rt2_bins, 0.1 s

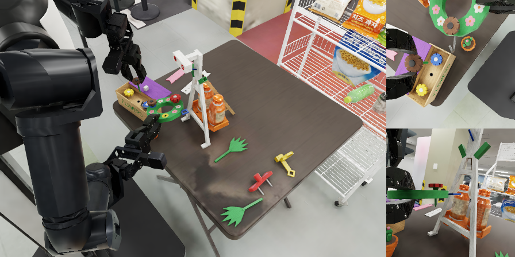R 304 -21 8, 88 46 -12, 0 -26 -97, 16. L 332 156 47, 15 5 -99, -59 80 -5, 35. Camera -38 -644 820, 39 49 -78, 78 -63 0

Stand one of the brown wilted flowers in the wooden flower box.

0 128 128 128 128 128 128 255 131 138 117 131 129 132 255
